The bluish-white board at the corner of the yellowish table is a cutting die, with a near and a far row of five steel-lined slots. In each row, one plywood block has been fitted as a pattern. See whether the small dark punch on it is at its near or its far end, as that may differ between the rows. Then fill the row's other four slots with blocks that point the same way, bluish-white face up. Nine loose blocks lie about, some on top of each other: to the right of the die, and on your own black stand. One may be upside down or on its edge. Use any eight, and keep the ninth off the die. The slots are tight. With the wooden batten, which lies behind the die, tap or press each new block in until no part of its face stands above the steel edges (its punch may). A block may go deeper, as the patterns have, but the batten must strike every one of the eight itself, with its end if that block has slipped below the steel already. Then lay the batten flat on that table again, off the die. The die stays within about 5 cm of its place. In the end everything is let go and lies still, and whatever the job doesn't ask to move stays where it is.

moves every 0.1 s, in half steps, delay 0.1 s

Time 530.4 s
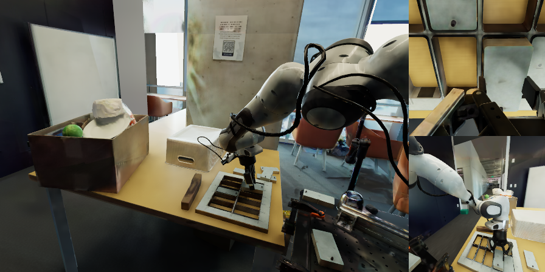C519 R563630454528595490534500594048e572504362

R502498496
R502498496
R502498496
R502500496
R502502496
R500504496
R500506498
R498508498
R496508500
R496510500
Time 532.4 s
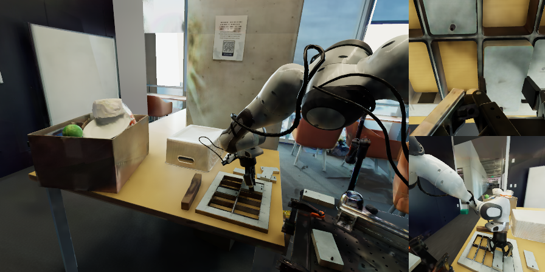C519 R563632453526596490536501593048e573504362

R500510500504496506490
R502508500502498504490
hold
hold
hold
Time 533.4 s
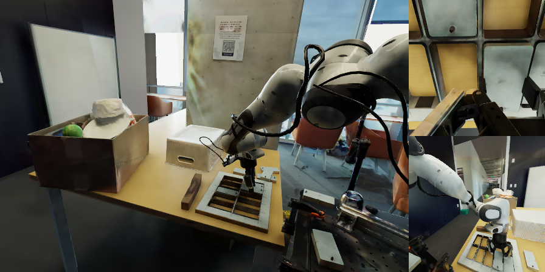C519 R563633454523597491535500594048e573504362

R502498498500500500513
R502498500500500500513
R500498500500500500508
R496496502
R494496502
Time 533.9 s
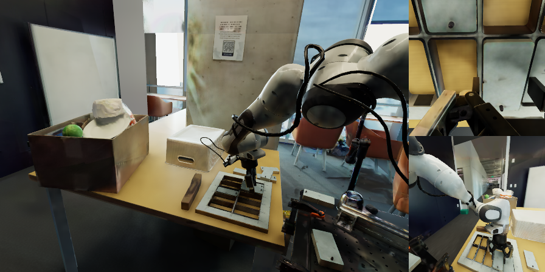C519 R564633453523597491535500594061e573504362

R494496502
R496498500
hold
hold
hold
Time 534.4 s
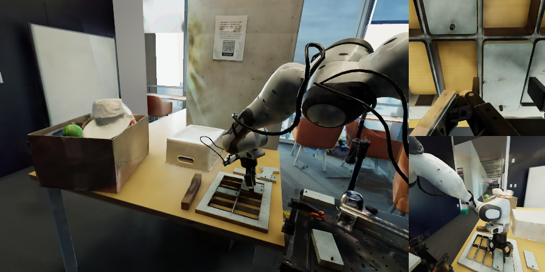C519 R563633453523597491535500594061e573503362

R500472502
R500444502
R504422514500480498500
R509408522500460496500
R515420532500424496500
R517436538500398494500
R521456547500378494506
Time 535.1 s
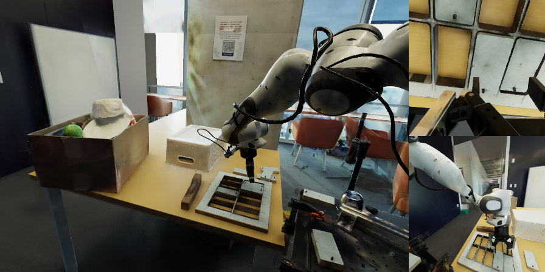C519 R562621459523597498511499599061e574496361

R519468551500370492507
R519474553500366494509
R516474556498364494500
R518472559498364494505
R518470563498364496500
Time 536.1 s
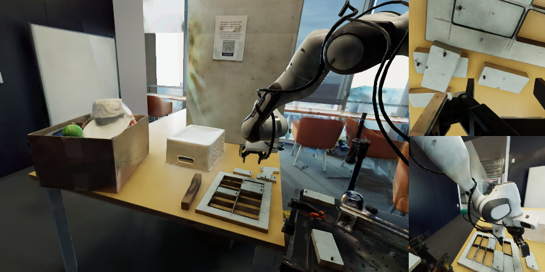C519 R565611483497596528400499491073e595481377

R516492558502378498500
R514502564502374498500
R516512566502370498500
R512534562500386498500
R510556562498402498500
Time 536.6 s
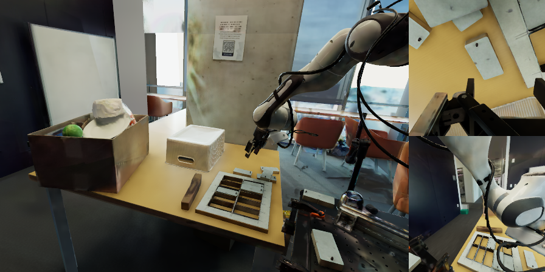C519 R566605492476595520438501422073e616481390

R501586552498438498500
R491608542496466498500
R491600526496486498500
R496582516496494496500
R506558512496498496500
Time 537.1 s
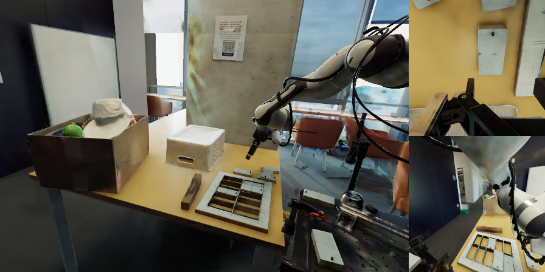C519 R564614498471595513461501408073e623491396

R512540510496500494500
R516534508496502494500
R518536504494502494500
R518534504496502494500
R514526504496502496500
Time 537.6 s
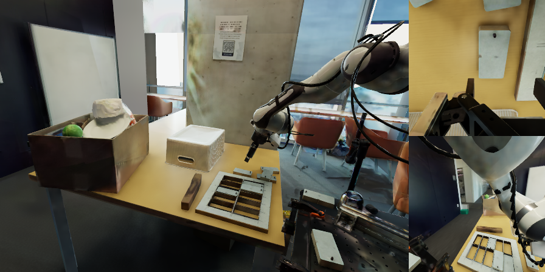C519 R564617499471595512461500408073e623496397

R508514504
R500502504
R498494502
R498492500
R500494498
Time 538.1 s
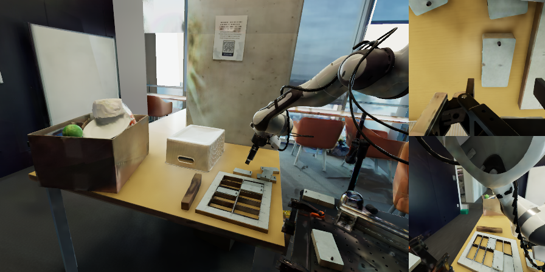C519 R565619500472595512461500408073e622499398

R504498496
R504498496
R504498496
R502498494
R502498494
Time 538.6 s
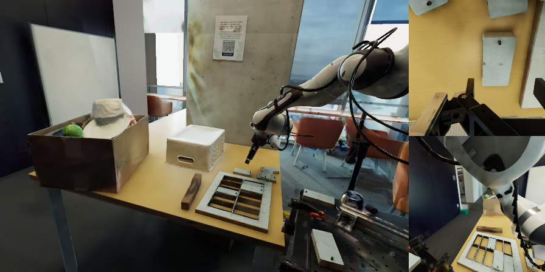C519 R565619500473595511460500408073e622500398

R502498494
R492528500
R484558506
R476582509
R471596519
R471592525
R473582529
R479554529
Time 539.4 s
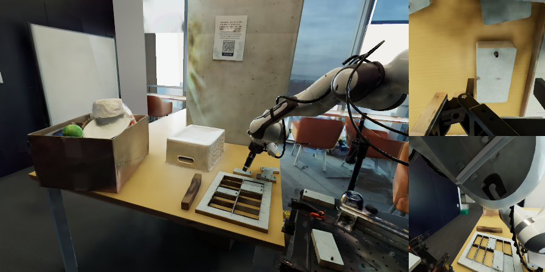C519 R562631498473596509461498408073e619509398

R487532528
R491516524
R495508520
R496506516
R496508512
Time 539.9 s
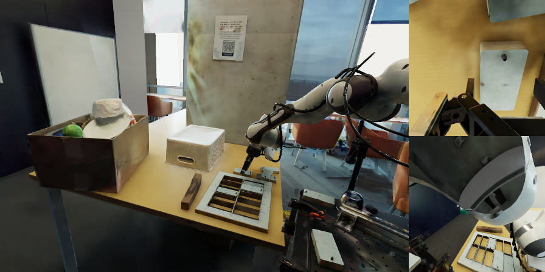C519 R561636501473596510461499408073e618517398

R498508510
R498508506
R500504504
hold
hold
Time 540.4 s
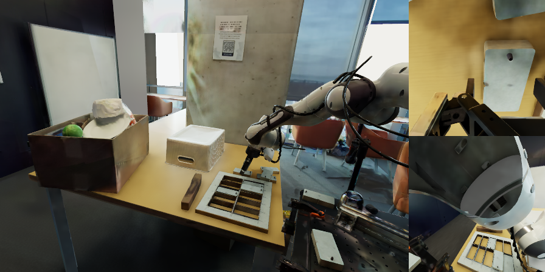C519 R560637502473595511461500408073e617520398

hold
hold
hold
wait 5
R500498496500500500460
R500498496500500500460
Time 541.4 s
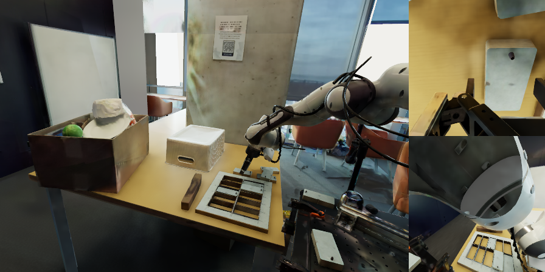C519 R560637502473595512461500408072e617520398

R500498496500500500460
R500498496500500500460
R500498498500500500460
R500498498500500500460
R500498498500500500460
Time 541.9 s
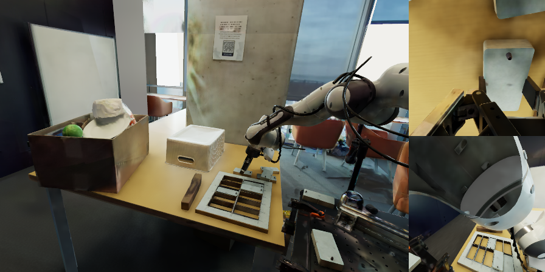C519 R560637502473595511461500408049e617520398

R502498498500500500460
hold
hold
hold
R500498504
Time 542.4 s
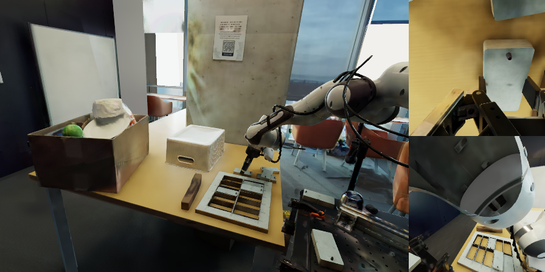C519 R560637501473596511461499408049e617518398

R500472504
R500444504
R492410492
R485384478
R458392435500496502490
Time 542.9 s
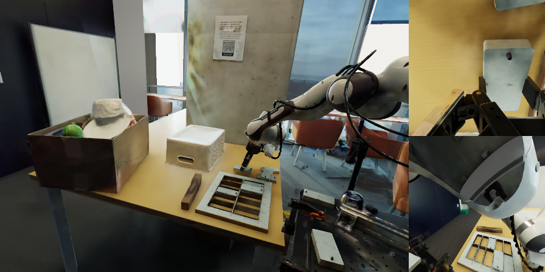C519 R560630502473595512460500408049e618513398

R433406396500492504490
R416440366500492506490
R410468350500492508490
R429500372500494506490
R449520403500496506490
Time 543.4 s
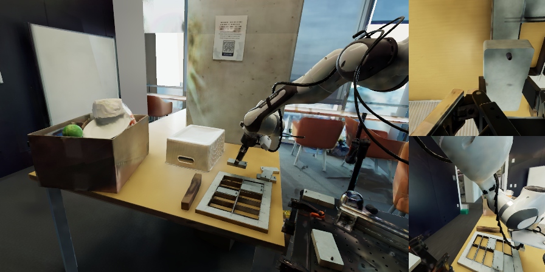C519 R547616486470595512464500407049e616493395

R474536443
R485546474
R488550494
R484554506
R482544512
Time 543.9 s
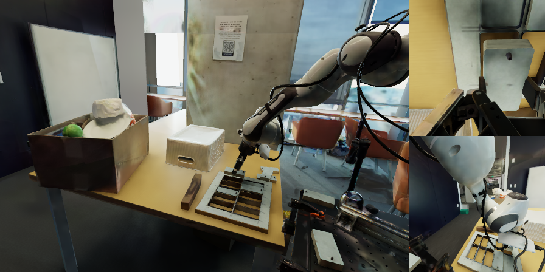C519 R544624474470595510465499406049e614490393

R480530515504500504490
R479516521504500504490
R477508523504498504490
R477506523504498504490
R477506523504498504490
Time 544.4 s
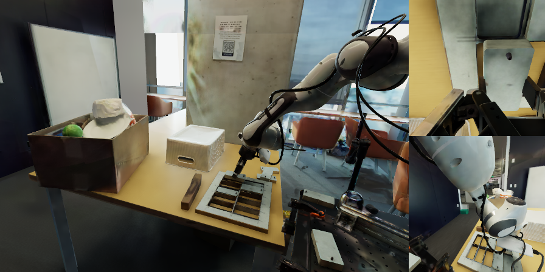C519 R544627474470595510465499406049e614493394

R479506519
R482504518
R488502514
R494498508
R498496504
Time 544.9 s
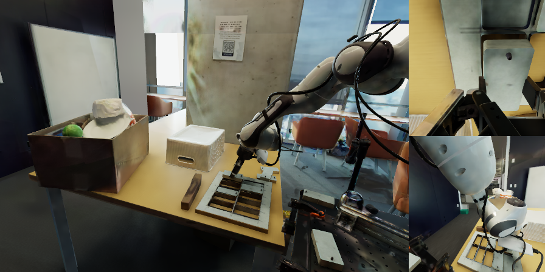C519 R541628476468594512465500406049e613496394

R502496500
R502496496
R502498494
R502498494
R502498494
R502498494
R502498494
R502498494
R502498494
R504504494
R504512496500502500490
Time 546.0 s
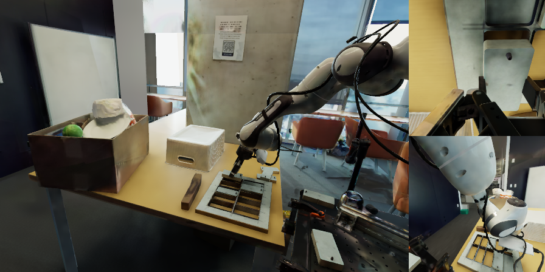C519 R541628477468594512466500406049e612496394

R504512498
R504512500
R502510502
R502508504
R502506506
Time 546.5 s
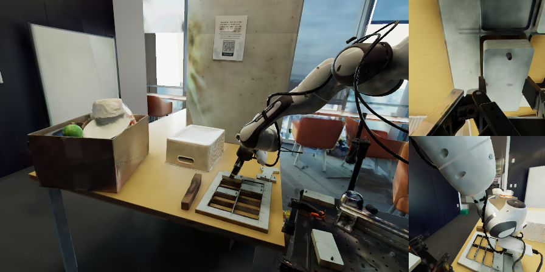C519 R541629476468594511466500406049e612497394

R502504506
R502504506
R502504506
R500504506
R500504504
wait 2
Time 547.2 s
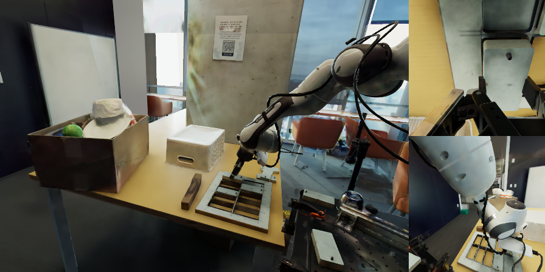C519 R542630476468594512465500406049e613497394

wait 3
R498500502
R498502502
R500504502
R502506502
R504508500
R504510500
R504510502
R504510502
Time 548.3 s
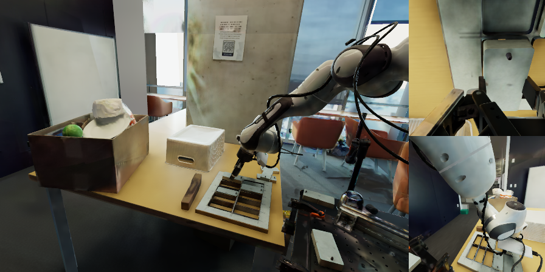C519 R542631476468594512465500406049e612498395

R502510504500500498490
R502512502498500494490
R500514502496500492490
R498516502496500490490
R498514502496500490490
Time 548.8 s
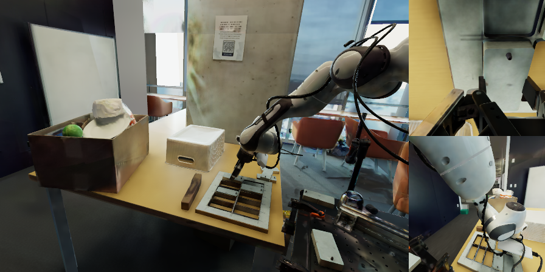C519 R542632476469594512465501406049e612499394

R500510500496500492490
R500506500496500494490
R502506500496502496490
R502506500
R502506500
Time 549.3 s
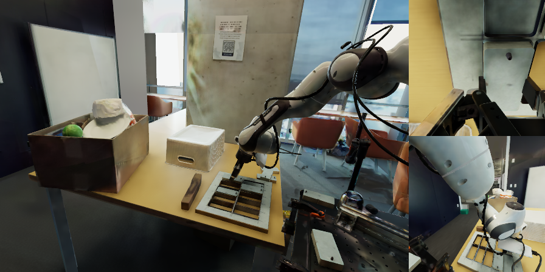C519 R542633476471595512465501406049e610499394

R500504500
R500504500
R500504500
R500504500
R500504500
